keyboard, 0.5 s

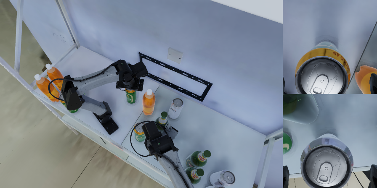R 98 859 205, 20 94 26, 81 -1 -59, 95. L -58 859 538, 5 95 31, 99 -1 -15, 97. Camera 1029, 0 87 49, 100 0 0

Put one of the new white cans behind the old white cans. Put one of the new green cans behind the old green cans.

R> d9 f24 s5 k3 e1 l1 x48 L> a11 f22 w4 k3 q2 j3 x49
